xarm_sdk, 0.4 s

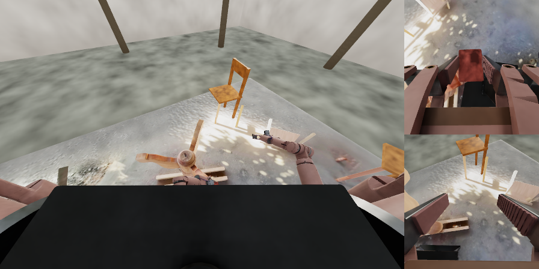R 574 -442 942, 72 2 -69, 0 -100 -4, 81. L 225 -86 859, 10 -57 -82, -99 -16 0, 43. Base. Camera 61 -1 1657, 59 -1 -81, 0 -100 0
right.set_servo_cartesian([574.4, -442.1, 941.8, -176.8, -46.4, -2.5])
right.set_gripper_position(847)
left.set_servo_cartesian([224.8, -86.2, 859.1, -179.7, -35.1, -80.8])
left.set_gripper_position(449)
base.move(0.0, 0.0, 0.0)

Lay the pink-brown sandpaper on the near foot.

right.set_servo_cartesian([574.4, -442.2, 941.8, -176.7, -46.4, -2.6])
left.set_servo_cartesian([223.2, -86.0, 852.8, -179.8, -34.9, -80.7])
left.set_gripper_position(388)
